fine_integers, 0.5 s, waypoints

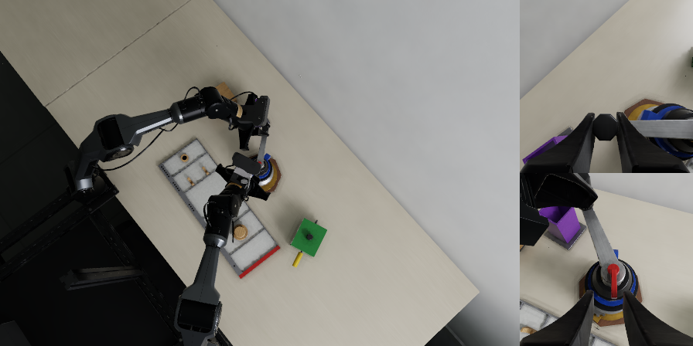R 412 2 190, 59 22 -78, 36 -93 0, 27. L 519 78 198, 44 -47 -76, -72 -69 0, 20. Camera 278 -204 1387, 12 16 -98, 79 -61 0
41237,194,19004,-28053,-5260,-9937,2662,51856,7795,19822,24987,-10701,9144,2009

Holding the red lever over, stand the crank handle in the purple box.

42166,280,18722,-27907,-5193,-10228,2555,51855,7801,19814,24997,-10725,9137,992
